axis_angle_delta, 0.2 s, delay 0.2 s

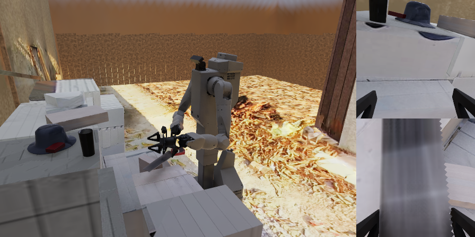R 459 184 269, 49 38 -79, 62 -79 1, 80. L 689 524 571, 97 -23 -1, -22 -96 19, 89. Base. Camera 996 1768 1193, -34 -87 -34, -93 37 0

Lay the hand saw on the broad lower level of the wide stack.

right position: 0.5 4.5 0.3; rotation: -0.05 -0.01 1.00 2.8; gripper: 4.0
left rotation: -0.41 -0.25 -0.87 0.1
base: 0.0 0.0 0.0
